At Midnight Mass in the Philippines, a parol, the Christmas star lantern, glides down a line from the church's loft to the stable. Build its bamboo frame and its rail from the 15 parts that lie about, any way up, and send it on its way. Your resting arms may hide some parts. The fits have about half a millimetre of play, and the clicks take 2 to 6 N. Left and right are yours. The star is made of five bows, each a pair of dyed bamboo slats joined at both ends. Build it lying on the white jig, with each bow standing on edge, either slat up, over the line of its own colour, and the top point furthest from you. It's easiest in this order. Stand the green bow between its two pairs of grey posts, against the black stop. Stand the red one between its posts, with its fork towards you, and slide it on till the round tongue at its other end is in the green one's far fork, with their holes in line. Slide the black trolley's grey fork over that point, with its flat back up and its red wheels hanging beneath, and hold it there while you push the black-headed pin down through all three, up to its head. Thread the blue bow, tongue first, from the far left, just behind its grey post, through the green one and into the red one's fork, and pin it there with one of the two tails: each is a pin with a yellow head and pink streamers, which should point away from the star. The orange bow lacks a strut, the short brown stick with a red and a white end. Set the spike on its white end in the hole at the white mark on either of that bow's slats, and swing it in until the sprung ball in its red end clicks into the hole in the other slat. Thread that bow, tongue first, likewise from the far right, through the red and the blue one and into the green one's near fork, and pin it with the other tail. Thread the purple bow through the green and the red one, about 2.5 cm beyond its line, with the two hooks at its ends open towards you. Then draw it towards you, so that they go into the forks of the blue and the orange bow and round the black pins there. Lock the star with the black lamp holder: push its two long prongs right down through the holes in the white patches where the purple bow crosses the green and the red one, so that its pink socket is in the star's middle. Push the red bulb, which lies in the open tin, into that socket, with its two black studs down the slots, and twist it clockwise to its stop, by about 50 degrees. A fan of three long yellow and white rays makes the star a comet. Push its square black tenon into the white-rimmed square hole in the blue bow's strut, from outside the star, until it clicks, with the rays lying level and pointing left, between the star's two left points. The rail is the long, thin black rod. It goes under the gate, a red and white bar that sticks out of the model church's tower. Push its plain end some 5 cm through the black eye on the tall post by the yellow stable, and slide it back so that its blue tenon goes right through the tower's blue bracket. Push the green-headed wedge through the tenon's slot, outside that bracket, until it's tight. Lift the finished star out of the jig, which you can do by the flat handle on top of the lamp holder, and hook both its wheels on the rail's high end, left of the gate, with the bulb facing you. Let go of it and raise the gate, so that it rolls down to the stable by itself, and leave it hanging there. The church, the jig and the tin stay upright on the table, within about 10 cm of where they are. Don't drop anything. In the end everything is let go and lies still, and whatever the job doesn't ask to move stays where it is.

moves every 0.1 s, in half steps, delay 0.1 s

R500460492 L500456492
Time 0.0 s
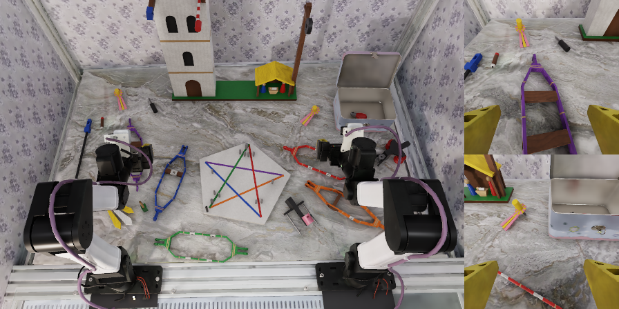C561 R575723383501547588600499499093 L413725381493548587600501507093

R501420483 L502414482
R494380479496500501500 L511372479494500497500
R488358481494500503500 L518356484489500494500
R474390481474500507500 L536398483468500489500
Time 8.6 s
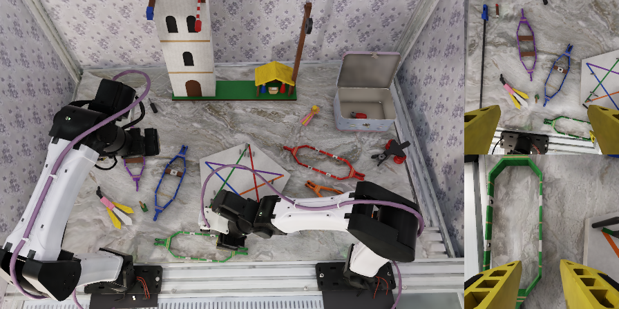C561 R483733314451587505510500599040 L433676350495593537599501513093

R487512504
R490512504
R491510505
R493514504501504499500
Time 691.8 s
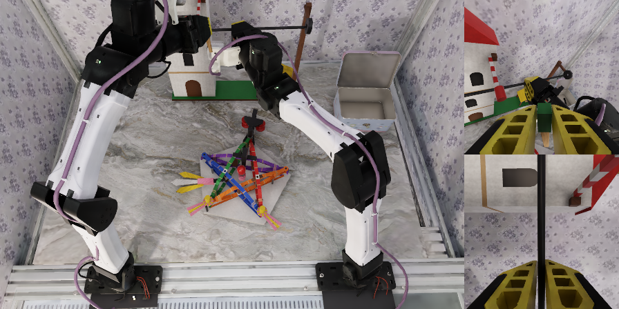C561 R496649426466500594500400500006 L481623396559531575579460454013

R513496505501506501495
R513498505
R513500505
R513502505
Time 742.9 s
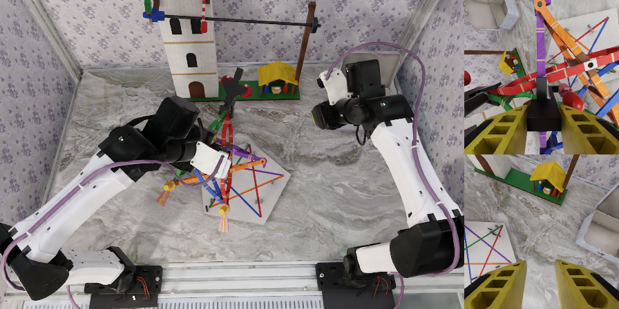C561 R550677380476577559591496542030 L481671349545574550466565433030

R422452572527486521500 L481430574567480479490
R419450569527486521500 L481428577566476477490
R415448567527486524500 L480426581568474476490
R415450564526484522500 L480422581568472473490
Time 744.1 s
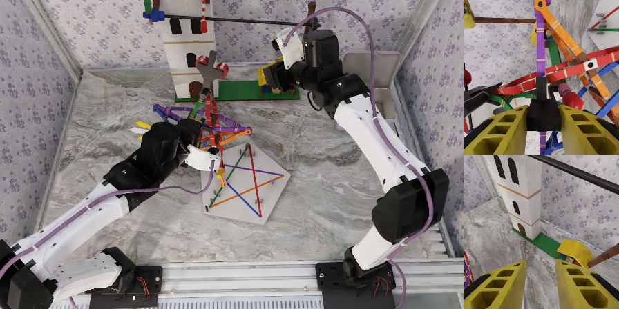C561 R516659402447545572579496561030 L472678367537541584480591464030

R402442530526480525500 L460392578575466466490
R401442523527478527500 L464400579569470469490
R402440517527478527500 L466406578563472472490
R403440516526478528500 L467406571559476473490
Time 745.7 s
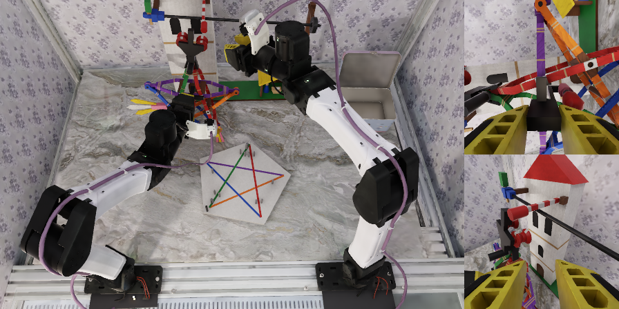C561 R494647407430520568569497572030 L465684393526521594490598481030

L493388534543492479490
L492388532543492479490
L490388525543492479490
L489388521542492481490
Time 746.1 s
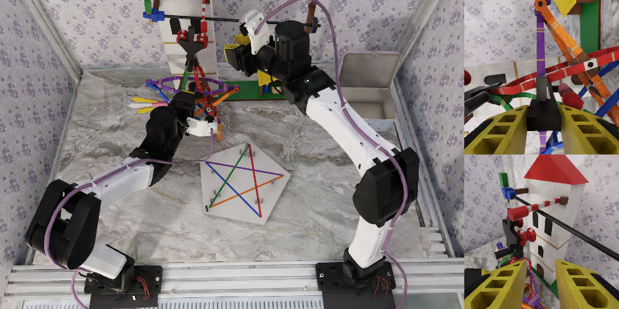C561 R493647407430520568569497572030 L466684396526520594490598482030

L489388518542492481490
L489388518542492481490
L489388518542492481490
L488388516542490481490
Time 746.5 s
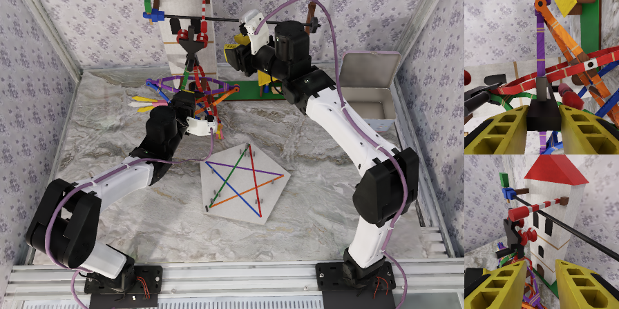C561 R493647407430520568569497572030 L466684396526520594490598482030

L489392515542492481490
L493404510539492483490
L493420507533494486490
L491436505527494488490
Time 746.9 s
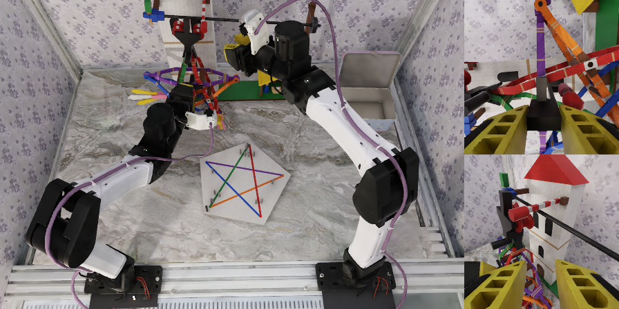C561 R493647407430520568569497572030 L465677398525511596494599491030

L496448504522496491490
L497456503517498492490
L500468500513500493490
L500476500510500496490
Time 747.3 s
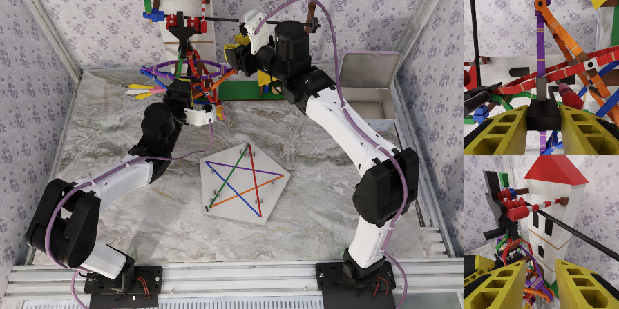C561 R493647407430520568569497572030 L465672398524503597497600497030

L501486499506500497490
L501494499
hold
L501504499
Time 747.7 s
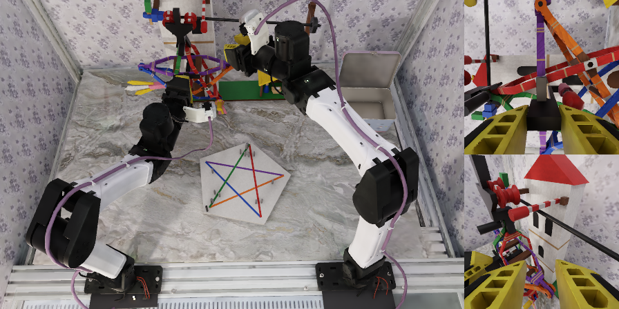C561 R493647407430520568569497572030 L464670398523500597499600501030

L501504499
L501504499
L501504499
L501504499
L501504499
L501504499
L501504499
L501504507
L501506516
L503506521
L503506524
L502506520
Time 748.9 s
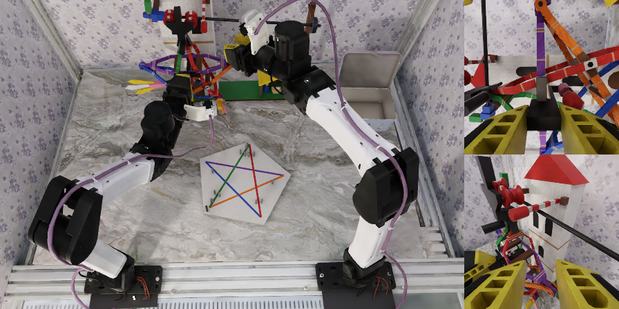C561 R493647407429520568569497572030 L465671401523500597499600500030

L502502517
L501502518
L501502518
L502502514
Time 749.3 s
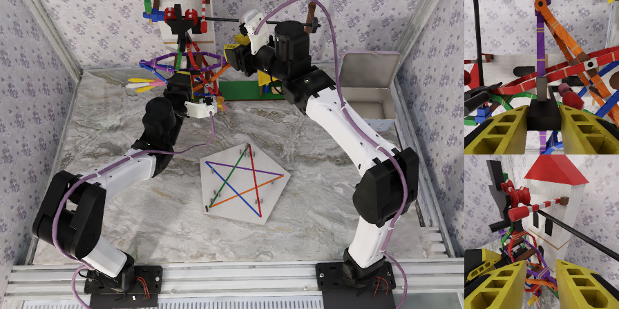C561 R493647407429520568569497572030 L464671403522501598498600500030

L504500507
L506498503
L506498503
L506498503
L506498503
L504500502
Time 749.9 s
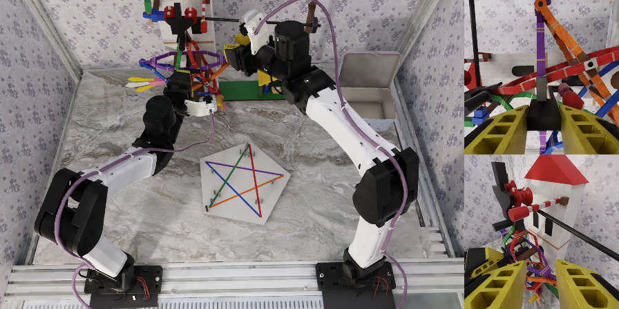C561 R493647407429520568569497572030 L464671404522500598499600500030

L504502502
hold
hold
hold
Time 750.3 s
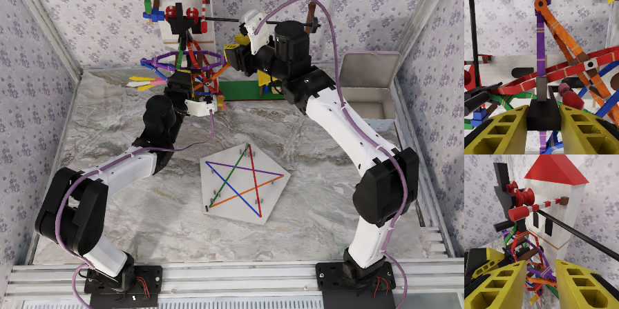C561 R493647407429520568569497572030 L465672404523501597498600499030

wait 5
L500496503
L498496507
L498498510
L498500510
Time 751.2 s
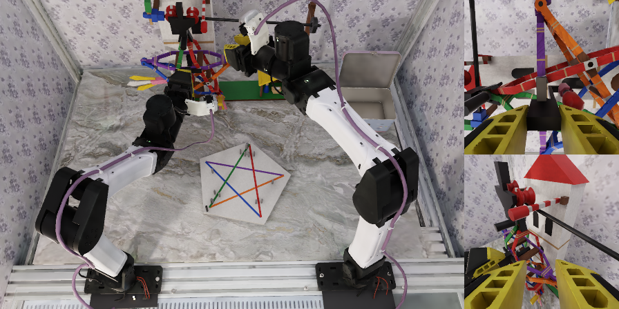C561 R493647407430520568569497572030 L465671405523501597499600500030

L500500508
L502500509
L502498509
L501500510
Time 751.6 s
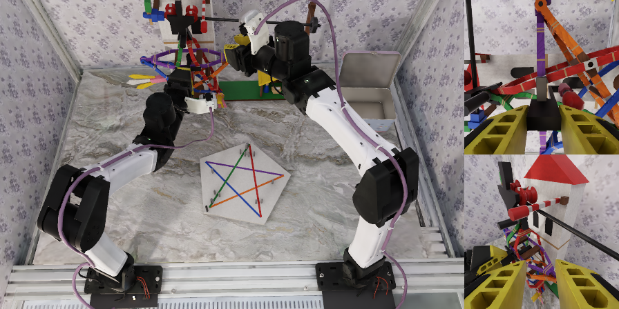C561 R493647407430520568569497572030 L465671407523500597499600500030

L501500510
L501502510
L501502510
L501502510
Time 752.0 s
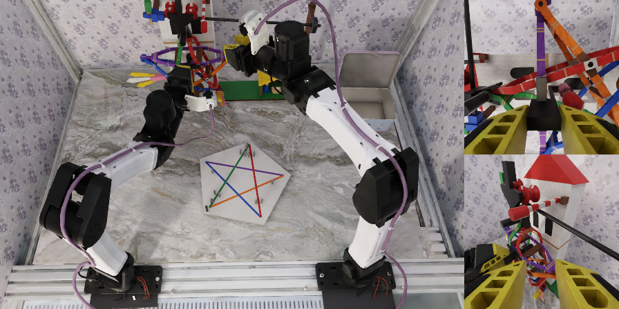C561 R493647407430520568569497572030 L464671408523500597499600500030

L501502507
L503502503
hold
hold
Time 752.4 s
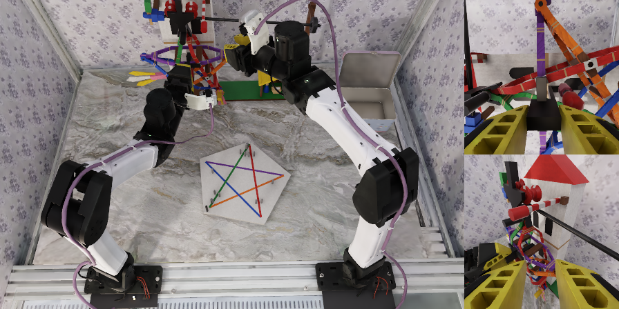C561 R493647407430520568569497572030 L464671409523500597499600500030

L504504502
L507508502
L507510502
L508510500
L506508500
L503506500
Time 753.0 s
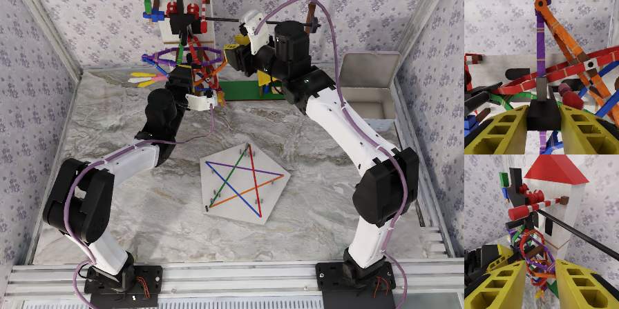C561 R493647407430520568569497572030 L465673410523501597498600499030

L501506499
L500508497
L502512496
L502514496
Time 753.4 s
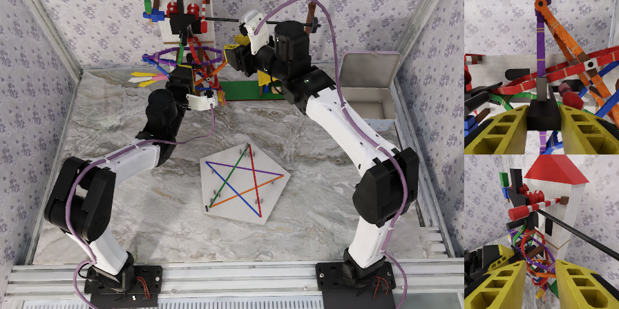C561 R493647407430520568569497572030 L465673410523500597499600500030

L502516496
L500518494
L500516494
L500516494
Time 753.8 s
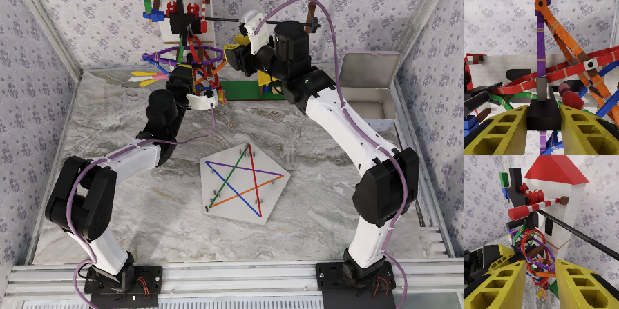C561 R493647407430520568569497572030 L465673410523499597499600501030

L500518494
L500518494
L500520494
L500518494
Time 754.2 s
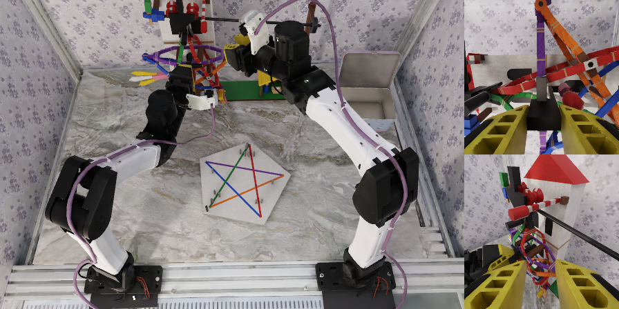C561 R493647407430520568569497572030 L465673410523499597499600501030

L502514496
L503508497
L501508499
L501508499
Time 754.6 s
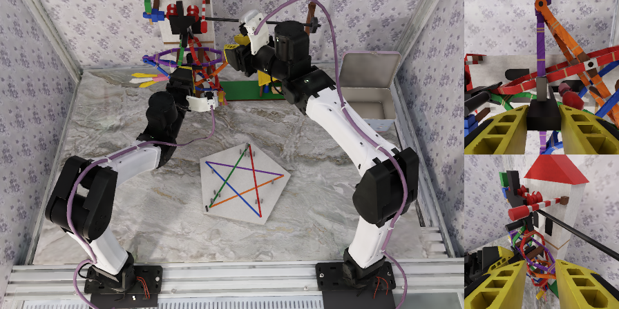C561 R493647407430520568569497572030 L465674410523499597499600501030

L500508500
L500506500
L499506501
L497506500
L499506501
L499506501
L499506501
L497506500
L499506501
R528514498493506493500 L500504500499500501523
R555528495486512488500 L500500500500500500523
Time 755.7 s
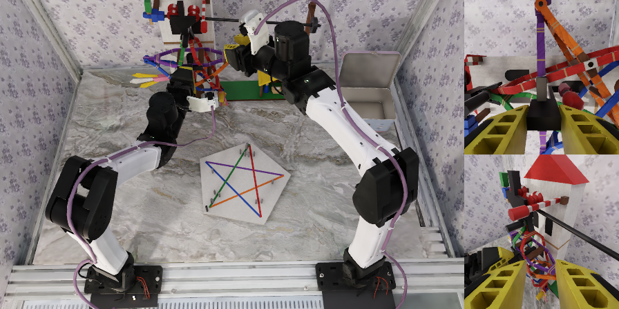C561 R493648407430520568569497572030 L465674410524499597499600501031

R577538492482516484500 L500498500500500500521
R594540484481518482500 L500506500
R609536476480522481500 L501512499494500503500
R607526469482520481500 L501512499494500503500
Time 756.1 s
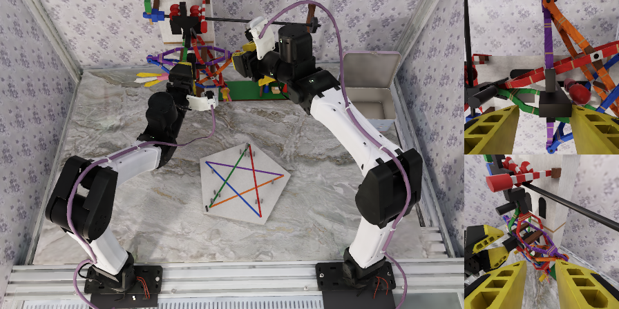C561 R502656407436534569573501568030 L465672410523496597500600504051

R604524462482520481500 L496512484493500501500
R602530458482518481500 L494512470493500501500
R601538456480518481500 L490514457493500501500
R600540452478518479500 L487508439494500497500
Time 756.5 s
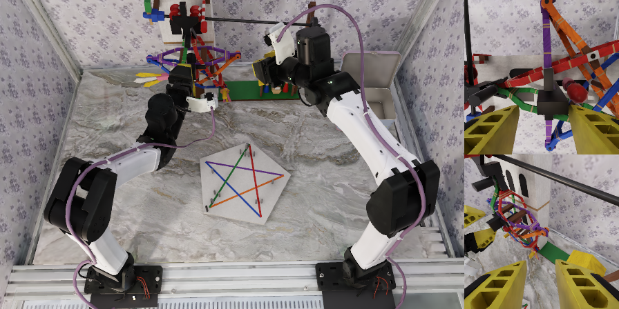C561 R515661403445545570579501561030 L465673407523497597499600503051

R598540448478518479500 L483504426495500494500
R594540443477516481500 L482500419495498491500
R593540439478516482500 L490490444495498480500
R592542435478516482500 L497486476494496470500
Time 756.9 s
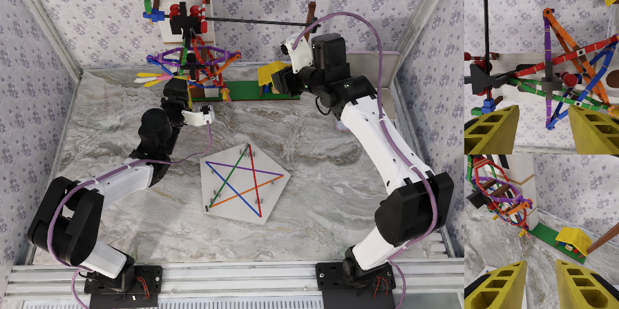C561 R528666398455557568584502554030 L463670395524495597502600505051

R589544432477516481500 L501492499490496466500
R588540427475516482500 L505492506490496463500
R585540424475514482500 L509482510492496459500
R584544420474514483500 L511474515493496457500
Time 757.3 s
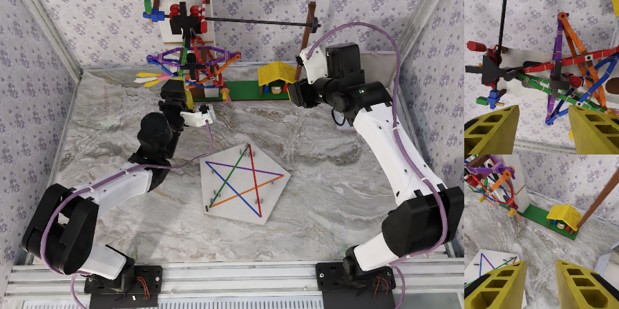C561 R539672390464568564588502547030 L464668394521493598517599504051

R580544416474514483500 L512476519493498457500
R577544413474514483500 L512486519492498459500
R576544411474512483500 L513492520490498460500
R575542407472512485500 L515492519490498457500
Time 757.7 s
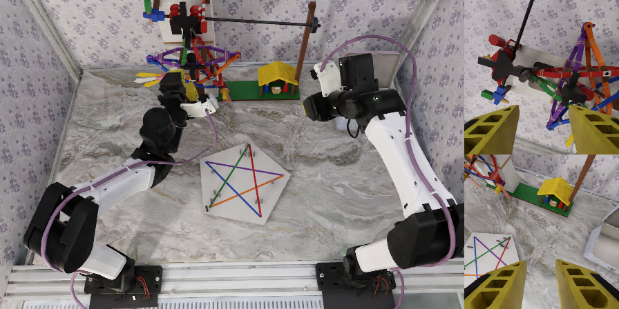C561 R549677381473577558591501541030 L465662396518488598535594505051

R572542404472512485500 L515488519490500457500
R566542401471512486500 L513488518492500459500
R562544396471512486500 L513490518492500459500
R561544392468512486500 L516492518492500459500
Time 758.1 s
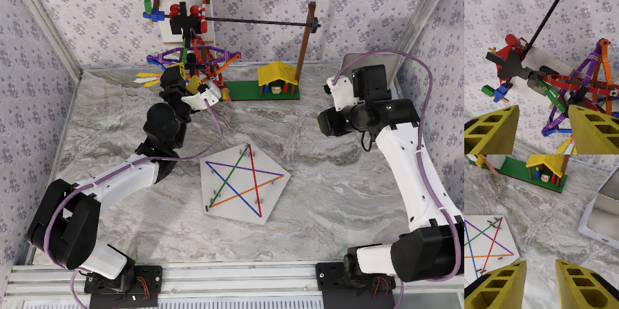C561 R558682370481584550594501535030 L467657397515485598552585505051

R558544392468510486500 L518494516492500459500
R545532416475508490500 L519488518492500453500
R528524439482504492500 L519482518494502449500
R516516458489500494500 L520480519492502444500
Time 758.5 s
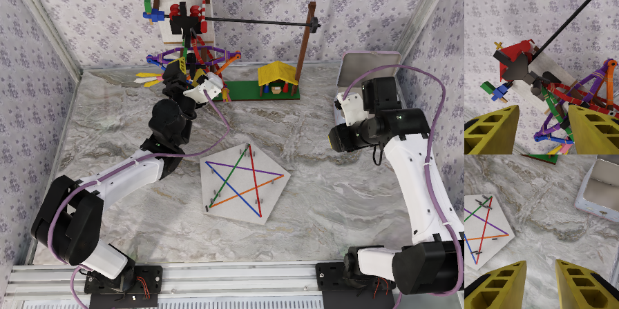C561 R563685361486590542595501530030 L470653398512482598568573506051

R513514467492500497500 L519482518494502443500
R513512469493500495500 L519484518493502442500
R513512469494500497500 L521488516493504442500
R511510474 L521488516493504442500
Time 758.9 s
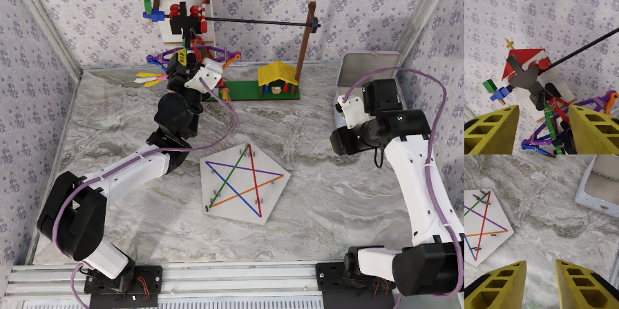C561 R564687358487591540595500530030 L472646399507477597586551506051

R506504483 L521490516494504443500
R502502493 L516502515492504459500
L516506515493504463500
L516508515493504466500
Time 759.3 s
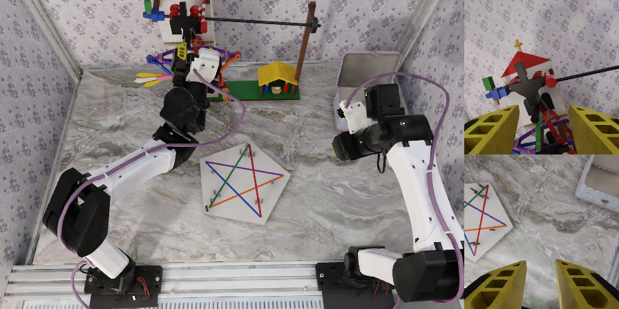C561 R565687356488591539595500530030 L474642400502475597595529505051

L519504515493504466500
L516508512494504476500
L514508512492504477500
L515510513492504477500
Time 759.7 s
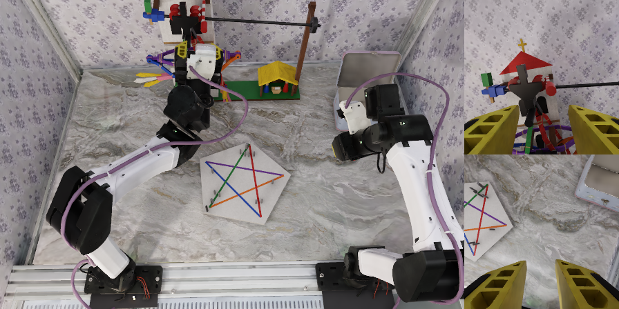C561 R565687356488591539595500530030 L475640400500474596599515505051

L519506515494506473500
L521508514494506476500
L518516513492506483500
L515520513492504491500
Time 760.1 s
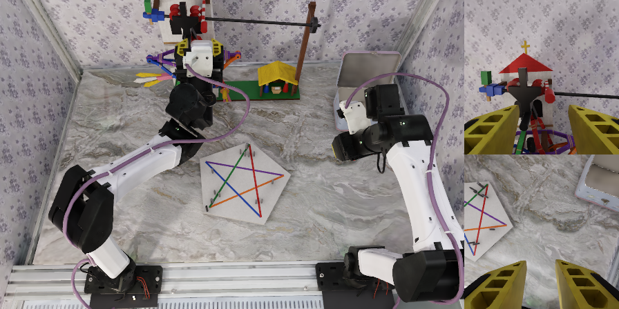C561 R565687356488591539595500530030 L476637400498472596600502503051

L514522515492504497500
L514522515492502500500
L515520513492502500500
L515520513491502502500
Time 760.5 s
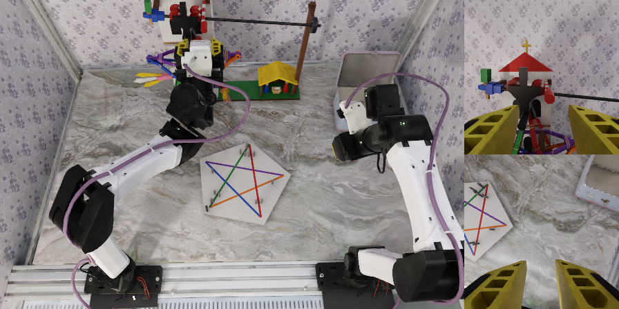C561 R565687356488591539595500530030 L476637400497473596600500503051

L514522512491504502500
L508520509493502504500
L505516506493502504500
L504510504
